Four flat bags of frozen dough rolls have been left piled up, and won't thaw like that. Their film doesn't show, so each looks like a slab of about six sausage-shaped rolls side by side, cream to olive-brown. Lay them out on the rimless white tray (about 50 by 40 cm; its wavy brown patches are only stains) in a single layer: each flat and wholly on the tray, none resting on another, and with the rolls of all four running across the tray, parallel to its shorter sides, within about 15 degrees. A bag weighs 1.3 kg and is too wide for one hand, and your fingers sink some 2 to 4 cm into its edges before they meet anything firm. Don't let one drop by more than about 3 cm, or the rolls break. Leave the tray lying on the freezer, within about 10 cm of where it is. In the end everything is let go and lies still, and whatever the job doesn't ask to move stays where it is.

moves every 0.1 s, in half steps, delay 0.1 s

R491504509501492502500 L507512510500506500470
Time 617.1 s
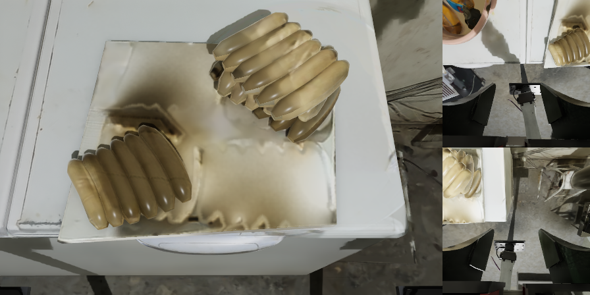C568 R611599324498587550600501502087 L387600303499588547600502499087

R481508519502484504500 L515522519500512500471
R464516535503470505500 L528542533500522500483
R451524548503458510500 L538550543504530500500
R455522539502464508500 L530534536507524501500
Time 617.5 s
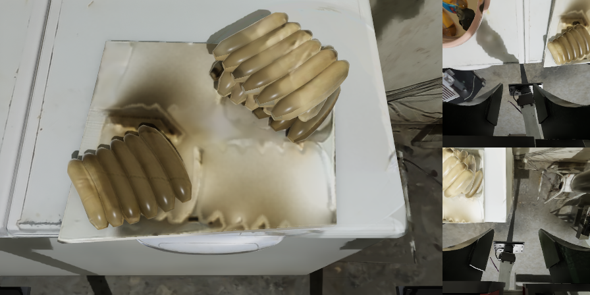C568 R609600326495586550600502507087 L390606305503590544600501493058

R452522541505460509500 L533530537512526501500
R445520542507456510500 L541532540513530500500
R452516534507462510500 L538530530511526499500
R447520537506460512500 L543534530510528497500
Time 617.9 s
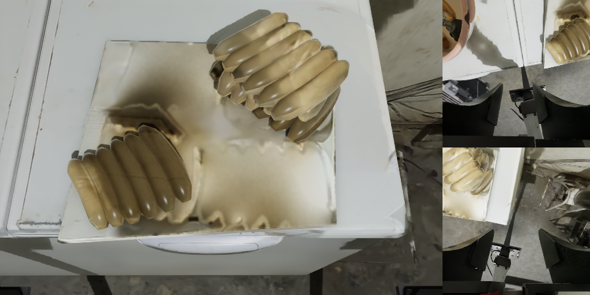C568 R603603332483585549597505525087 L395614310508590543598501480058

R441522538508456511500 L548538531512530498500
R447518532507462510500 L544532524510526497500
R441520533508458511500 L548534522510528497500
R439520534509456513500 L550538523512530498500
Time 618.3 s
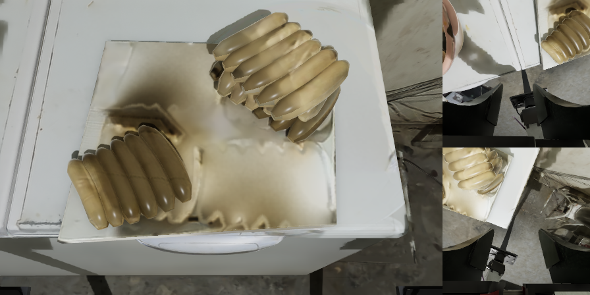C568 R597606336472584548591507540087 L401622313513590541595500469058

R447518528508462511500 L544532515510526497500
R441520529509460513500 L548536513510528497500
R434520530510456515500 L550538514512530496500
R443516525509462513500 L546532510511526494500
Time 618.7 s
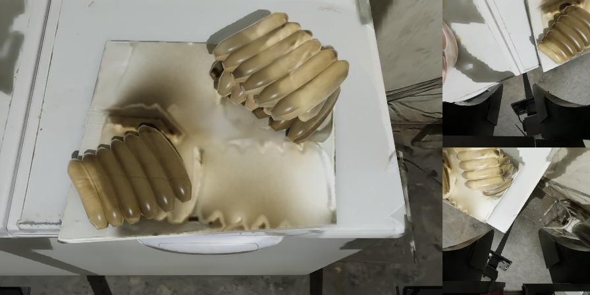C568 R591609341462581545583509555087 L407630314518590540590500457058

R436520524509460513500 L547536505509528495500
R432522524510458515500 L552538504512530494500
R439516518509464513500 L547532503511526494500
R435518518510460515500 L548536497509528495500
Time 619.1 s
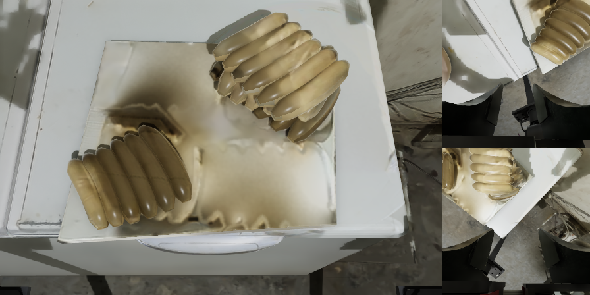C568 R583612344451577541572509569087 L413639313524590537584500446058

R432520517511458517500 L551538498511530494500
R439516514510464515500 L546532497511526494500
R432520513511460517500 L546536489508526494500
R428518513513456520500 L551538489511528492500
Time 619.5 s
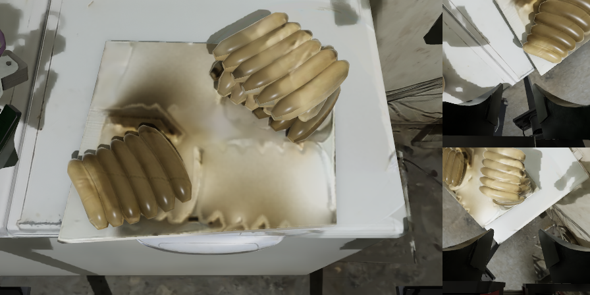C568 R576615347442573536560509580087 L419647312528590534577499437058

R438514510511464517500 L544530489510526493500
R434518507512462519500 L544536484508528494500
R432516504512460519500 L543534487510528493500
R438514503510464520500 L541532483510526493500
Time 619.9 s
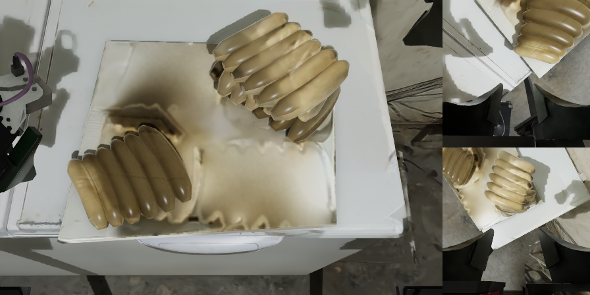C568 R569617349433568530546507588087 L425655308533589531570499428058

R440514502509466518500 L535526482508524494500
R445512499509470518500 L534518487510522493500
R447510498509472518500 L532518488510520493500
R453510495507474517500 L527516486507518492500
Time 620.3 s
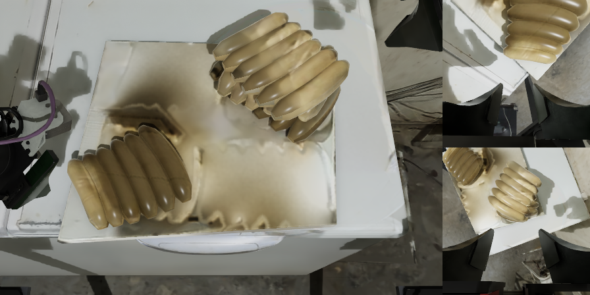C568 R562619351426562524534504594087 L429661305536589528562500421058

R457510495506476515500 L524512490505516493500
R465508493502482512500 L521502496505514493500
R469508492501484511500 L520502494505512493500
R469508492499484512500 L518506491503512494500
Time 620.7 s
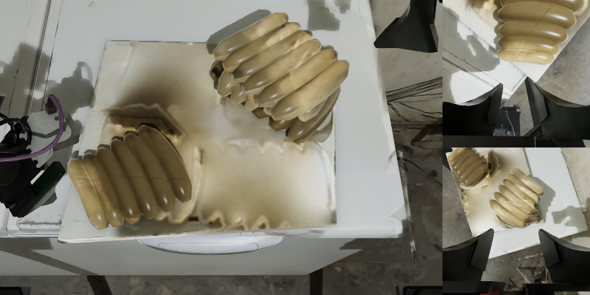C568 R559620351422559521527501596087 L430664303538588527558500419058

R469510492499484512500 L518508486504512495500
R469510492499482512500 L519508488504514495500
R470508491499484512500 L520504490504512495500
R474506489498486510500 L515500494503510494500
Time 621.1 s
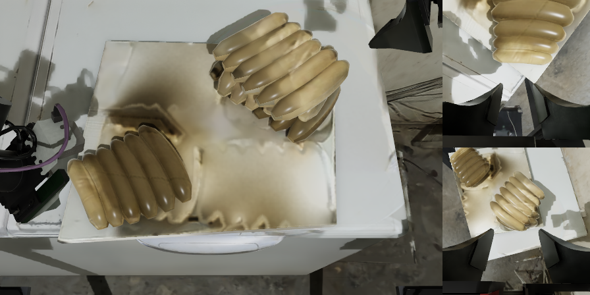C568 R557621352420557519523500597087 L432666301539588526555500417058

R477504490498488510500 L512498496503508494500
R479504491497490508500 L510496497503506494500
R481504490497490508500 L510496497503506496500
R481506490495492507500 L508494498503506496500
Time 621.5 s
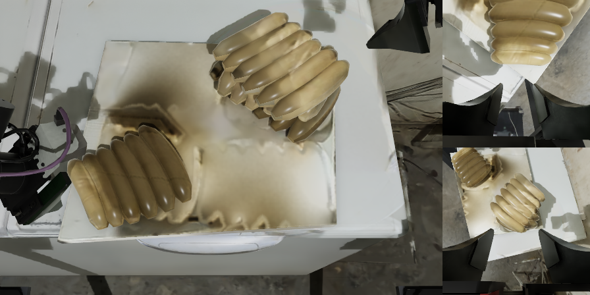C568 R556621352419556518521499598087 L432667301540588526554500416058

R481506490495492507500 L508494498503506496500
R486506490497494506500 L508494498503506496500
R492502493497496504500 L506496499
R495500496 L505498497
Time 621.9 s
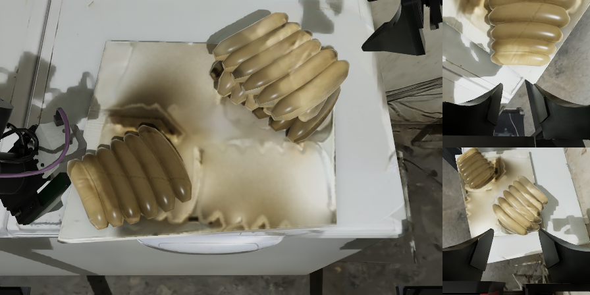C568 R554621351417555515518501598087 L433666301542587526553501415058

hold
hold
hold
hold
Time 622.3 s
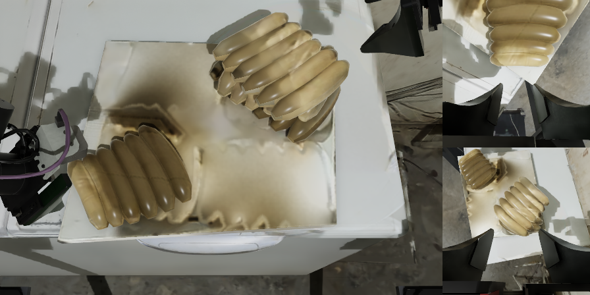C568 R553621350417554514517501598087 L434666301542587526551500414058

hold
L500528500506500490500
L500556500511500478500
L506578503517500471500
L516574523523500466500
L528542540525502471500
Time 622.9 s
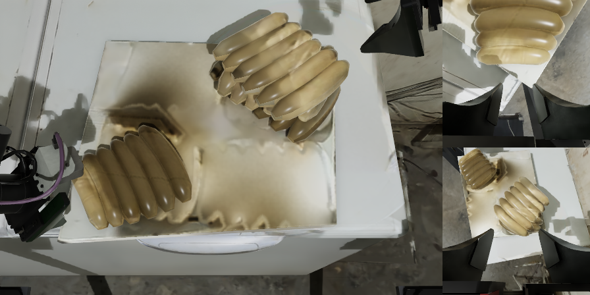C568 R553621350417554514517501598087 L432678296548584526551497414058

L538516552526500473500
L548494561527500474500
L558476564530502471500
L566460565528502467500
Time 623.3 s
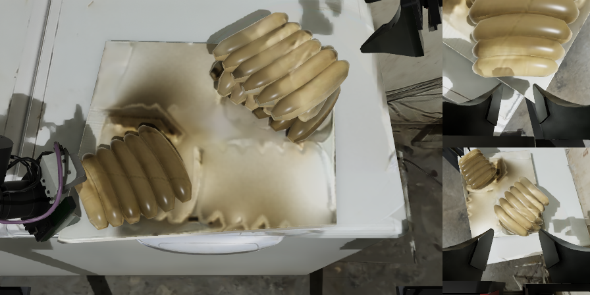C568 R553621350417554514517501598087 L436684300558575533550500413058

L557458554524502472500
L554458551522508473500
L554460551520516474500
L564464557521526471500
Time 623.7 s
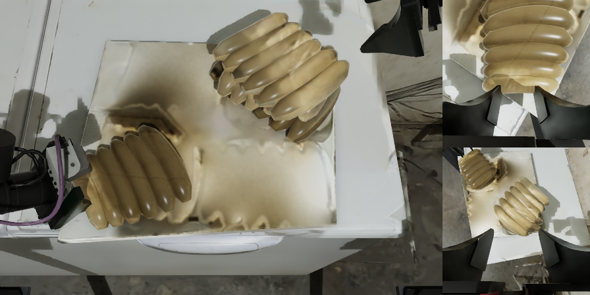C568 R553621350417554514517501598087 L441681306564567538548503412058

L582458566524538465500
L605446576530550457500
L625434584536560452500
L500500500500500500500
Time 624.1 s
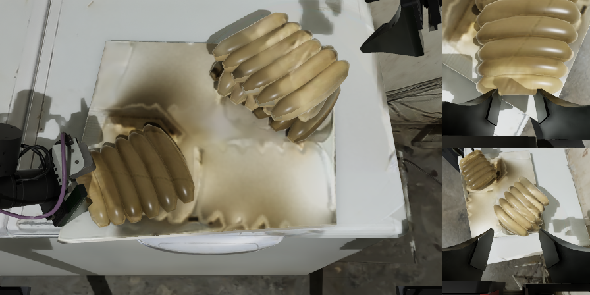C568 R553621350417554514517501598087 L443685306568566532544498410057

R500500500 L500500500500500500500
L473508469495494507500
L480510488494494505500
L484510495494494505500
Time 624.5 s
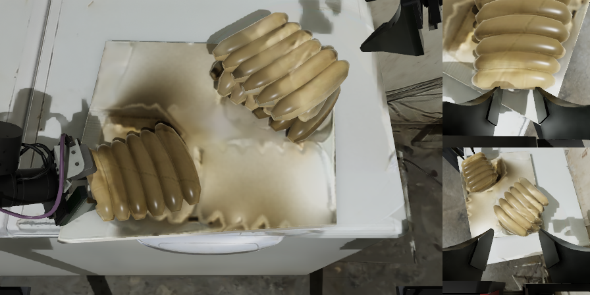C568 R553621350417554514517501599087 L445684306571564530540498408057

L487510496496494505500
L487508498496494505500
L488508499496494505500
L489508501496494505500
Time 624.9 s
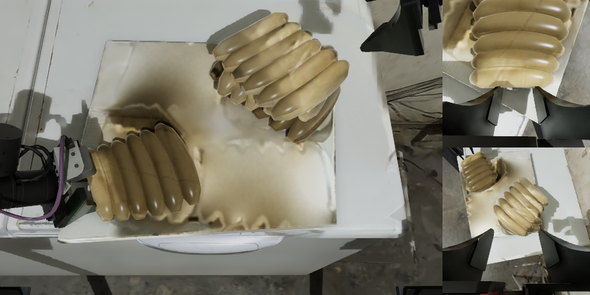C568 R553621350417554514517501598087 L444684305571564529540498408057

L489506501496494505500
L490506503497496504500
L493504504
L495502503
